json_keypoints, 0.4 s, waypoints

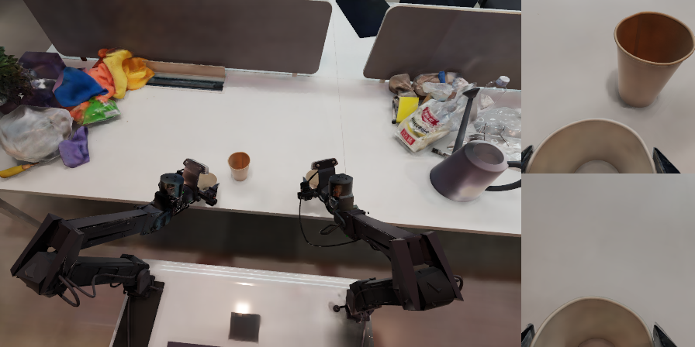R 365 -181 83, 81 28 -51, 33 -94 1, 73. L 319 168 83, 79 -36 -50, -42 -91 1, 73. Camera -124 -31 871, 53 3 -85, 9 -100 2
{"right": {"points": [267.6, -214.5, 145.0, 349.6, -137.2, 83.0, 380.2, -224.8, 83.7]}, "left": {"points": [224.8, 211.4, 143.1, 299.9, 125.6, 83.5, 338.5, 209.9, 82.8]}}

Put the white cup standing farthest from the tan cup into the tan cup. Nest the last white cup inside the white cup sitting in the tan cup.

{"right": {"points": [295.4, -161.3, 242.8, 348.9, -63.0, 180.3, 403.9, -134.2, 180.2]}, "left": {"points": [228.0, 239.5, 243.4, 294.5, 148.2, 182.9, 339.7, 226.2, 181.9]}}
